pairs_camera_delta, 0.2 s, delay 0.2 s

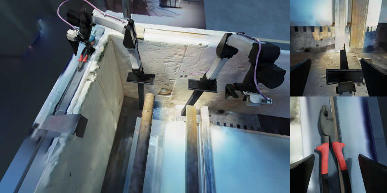R -379 -245 828, -32 94 10, -95 -32 -3, 76. L 463 13 706, -6 82 56, -99 -11 6, 87. Camera 1549, 1 -48 -88

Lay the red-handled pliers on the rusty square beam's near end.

R: position x=+3 y=+11 z=+4 rotation rx=-0.5 ry=+0.7 rz=-1.7 grip=-1
